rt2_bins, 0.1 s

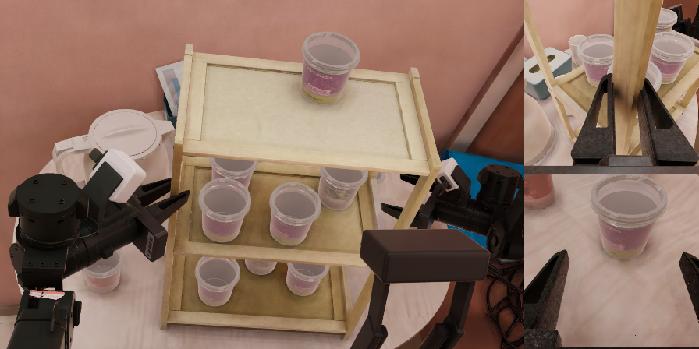R 468 -265 47, 63 73 -27, 76 -65 1, 88. L 255 169 329, 60 -79 -13, -80 -60 -1, 20. Camera -250 218 954, 64 -19 -75, -14 -98 13

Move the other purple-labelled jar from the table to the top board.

0 129 129 127 128 128 128 30 128 128 128 128 128 128 225
